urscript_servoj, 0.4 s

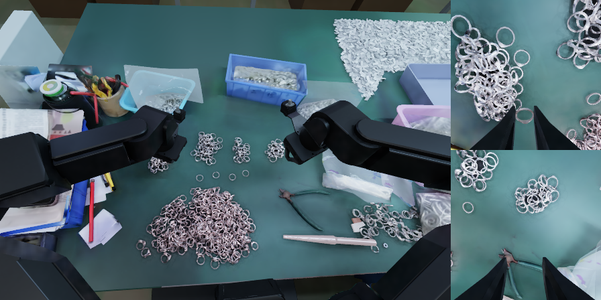R joints 53 136 -72 -117 -120 -44 79, 487 -181 113, 10 4 -99, 41 -91 1, 38. L joints -66 -144 72 107 115 41 -79, 530 152 43, -1 1 -100, -43 -90 0, 19. Torso joints 240. Base. Camera 264 47 583, 46 -9 -88, -9 -99 6
servoj([0.9236, 2.3735, -1.2507, -2.0456, -2.0968, -0.7603, 1.3719]) # right
rq_move(158) # right
servoj([-1.1590, -2.5167, 1.2573, 1.8712, 2.0052, 0.7105, -1.3796]) # left
rq_move(206) # left
set_torso([0.240])
set_base([0.000, 0.000, 0.0000])

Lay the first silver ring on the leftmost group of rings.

servoj([-1.1233, -2.5116, 1.1727, 1.7775, 2.0384, 0.6053, -1.3550]) # left
rq_move(255) # left
set_base([0.000, 0.000, 0.0002])
